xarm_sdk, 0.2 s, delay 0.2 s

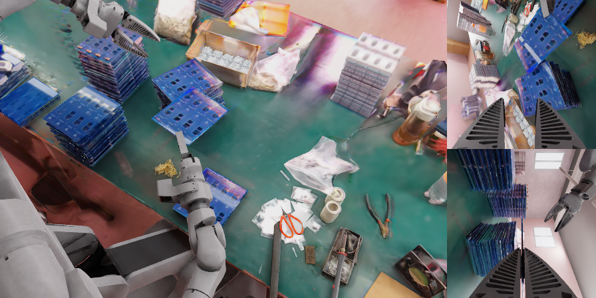R 439 161 209, 42 91 0, 0 0 100, 4. L 522 410 349, 58 -46 -67, -63 28 -73, 58. Camera 105 -446 1089, 37 45 -81, 77 -64 0
right.set_servo_cartesian([439.0, 160.9, 209.5, 90.2, 0.1, 155.2])
right.set_gripper_position(29)
left.set_servo_cartesian([522.0, 409.6, 349.0, -132.7, -7.1, -121.5])
left.set_gripper_position(410)

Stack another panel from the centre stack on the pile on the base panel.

right.set_servo_cartesian([417.7, 98.6, 205.4, 90.5, 0.0, 159.6])
right.set_gripper_position(0)
left.set_servo_cartesian([522.0, 409.2, 348.8, -132.6, -7.2, -121.7])
left.set_gripper_position(423)
